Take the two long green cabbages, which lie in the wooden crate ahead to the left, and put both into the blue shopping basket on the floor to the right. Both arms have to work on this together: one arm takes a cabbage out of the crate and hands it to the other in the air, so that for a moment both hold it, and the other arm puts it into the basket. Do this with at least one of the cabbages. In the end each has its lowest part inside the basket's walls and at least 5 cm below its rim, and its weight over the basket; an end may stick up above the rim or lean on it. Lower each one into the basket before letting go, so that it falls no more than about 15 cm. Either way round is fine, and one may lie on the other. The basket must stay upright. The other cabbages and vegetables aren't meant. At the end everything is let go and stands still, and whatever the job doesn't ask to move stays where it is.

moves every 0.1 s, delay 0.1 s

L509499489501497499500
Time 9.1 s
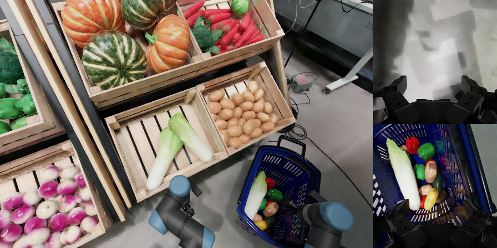C553 R614715290510598517568506427085 L492734304501600498565498424085

L518497479502494498500
L533488466504486495500
L545479455506480493500
L552458460508471490500
L554440468510464488500
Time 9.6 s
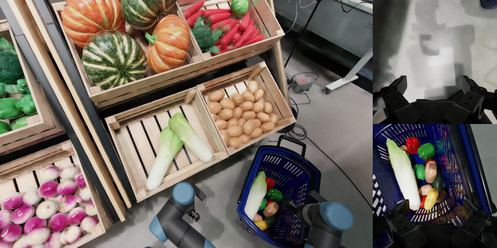C553 R614715290510598517568506427085 L500730296505600503574498433085

L546422488511460486500
L539409505512458485500
L529401522512458485500
L522398533512459485500
L516401546512458484500
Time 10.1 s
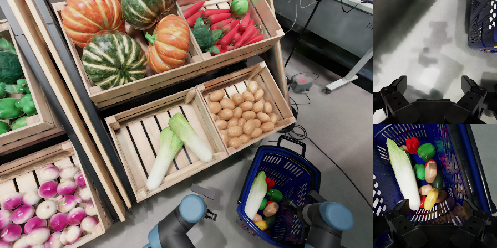C553 R614715290510598517568506427085 L513705296515597520595492469085

L512405557512457484500
L507418569513455484500
L503429579513454484500
L497446590514453484500
L493461597514453484500
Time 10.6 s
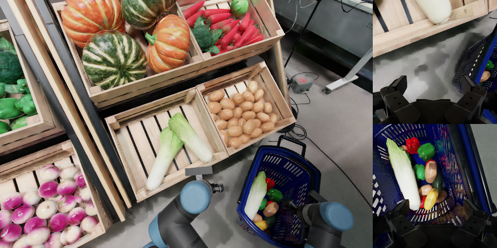C553 R614715290510598517568506427085 L516679316517590540597477512085

L490477597513457485500
L487490595512460486500
L487499582509467488500
L488504569508473491500
L490505548505482494500
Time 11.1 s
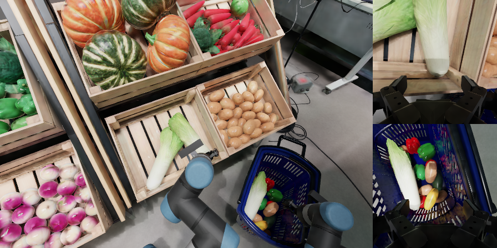C553 R614715290510598517568506427085 L513674343509582556580460545085

L493504530503489496500
L496503517502494498500
L498502508501497499500
L499501504
L499501502
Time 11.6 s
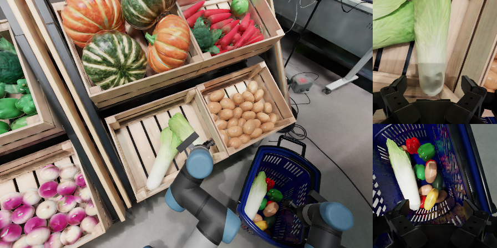C553 R614715290510598517568506427085 L512674350506580560574456551085

L499502501
hold
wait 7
L499510511
L497522522499501500500
L497534533
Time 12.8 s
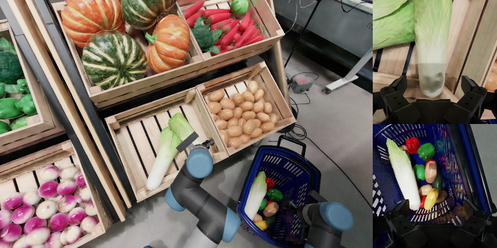C553 R614715290510598517568506427085 L511676352506580559574456551085

L497544541499501501500
L499547541
L500548540
L501544535
L502540530
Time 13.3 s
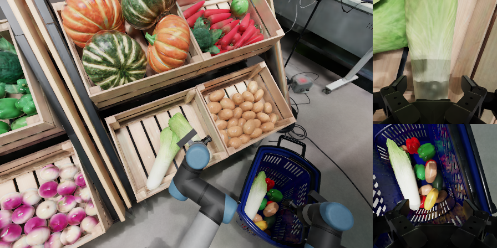C553 R614715290510598517568506427085 L511687362506581559575457551085

L502533524
L502527519
L501518513
L501511509
L500506505500501500460
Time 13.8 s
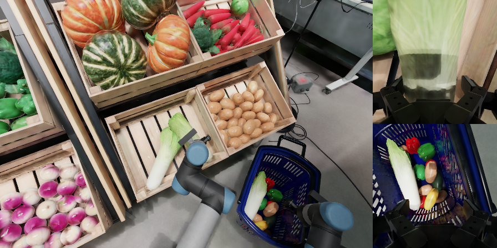C553 R614715290510598517568506427085 L511697369506581559575458551085

L500502502500501500460
L500501501500501500460
hold
L500501501500500500460
L500501501500500500460
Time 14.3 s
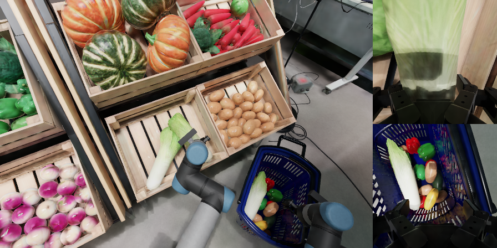C553 R614715290510598517568506427085 L511698370506581559575457550068

L500501501500500500460
R495489504502495503500 L500492496500500500460
R489478508504491506500 L501483492
R481460514507484511500 L501466483
R474447519510478514500 L502449476
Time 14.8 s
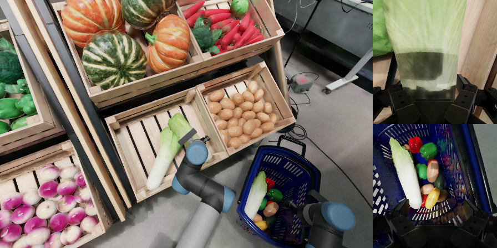C553 R613712291506598519571509430085 L511696369506581558575458551068

R466433524513472518500 L506429467500502499490
R460424528515468521500 L509414460501504498490
R454420531516465522500 L522407455501514495490
R450417533517463523500 L533404451502524491490
R446418534518463524500 L551418449502535488490
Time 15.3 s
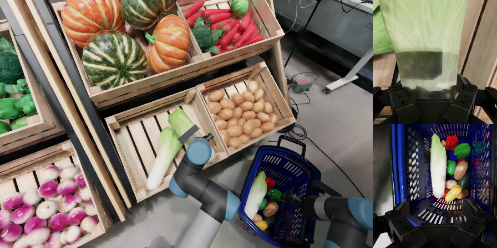C553 R602694298481594528584530454085 L514677360510581558577457548068

R443419534518462524500 L565431447503542485490
R440422534518463525500 L579453447503547484490
R437425534517463524500 L589470447504549483490
R439433533516465523500 L591487450504547484490
R441439531515468521500 L590499453504544484490
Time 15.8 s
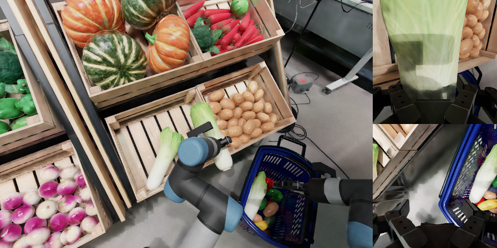C553 R583668309444578529581558500085 L536659344547575546582443509068

R449450526513473518500 L578506460503537487490
R456459522511478515500 L567510467503530489490
R469472515507485510500 L546508477502521493490
R480482510504490506500 L530505485501513495490
R489490505502495503500 L517503491501507498490
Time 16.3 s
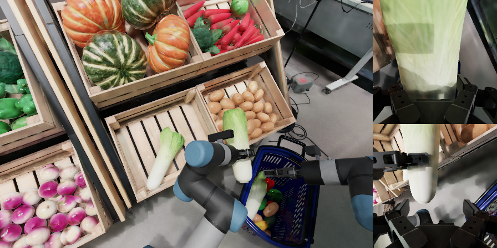C553 R570655315426564521568569525085 L556661334568567529573434481068

R495495503501497502500 L509501495500504499490
R497497501 L505500497
R499498501 L503500498
L502499498
L501499499
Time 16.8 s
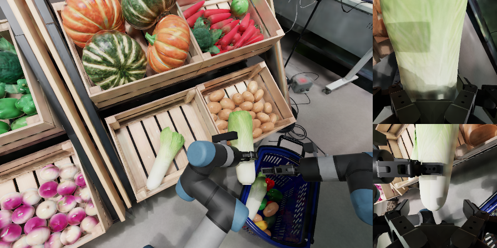C553 R568654316425563520566570528085 L558662333570567526572434479068

hold
hold
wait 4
R488509503
R476518505499501500500
R466526507
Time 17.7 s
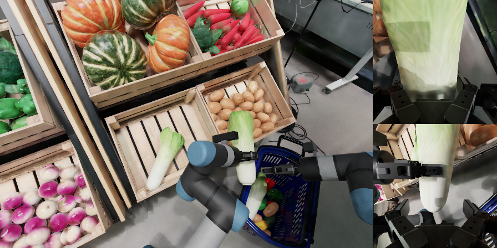C553 R567655317425563520566570527085 L558662333570567526572434479068

R460530509
R461530508
R463528508
R469524506
R475520505
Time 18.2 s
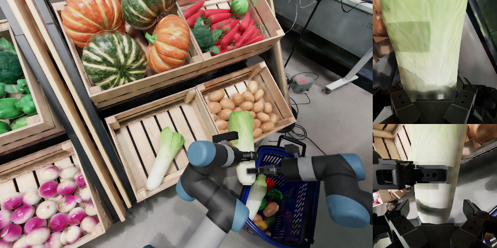C553 R557664320425563520566570526085 L558662333570567526572434479068

R482514503
R489508501
R494504500500501500460
R497501499500501500460
R499500499500501500460
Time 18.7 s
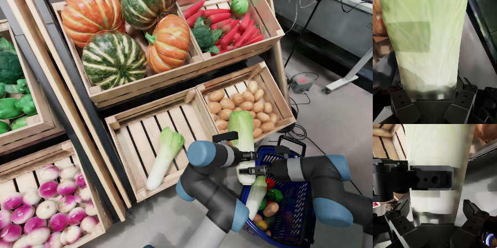C553 R553667321425563520566570526085 L558662333570567526572434479068

hold
R499500498500500500460
R499501498499500500460
R499501498499500500460
R499501498499500500460
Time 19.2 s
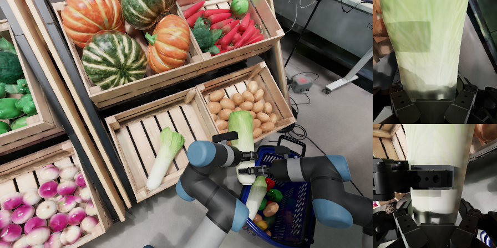C553 R553667321425563521566570526069 L558662333570567526572434479068

hold
hold
L500499500500500500517
L500499499500500500517
L493493497500500500517
L487487495500500500517
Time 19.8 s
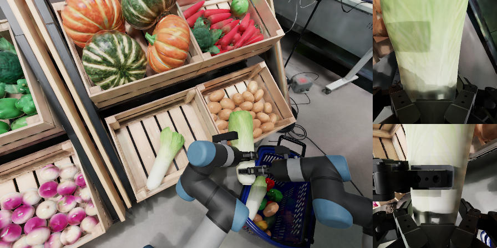C553 R553667320425563520566570525069 L558662333570567526572434479068

L476478491500500500517
L467470488
R512503492498503496490 L452468486499501503500
R524505484496506492490 L439468486498502505500
R544511472492511486490 L425478488497503510500
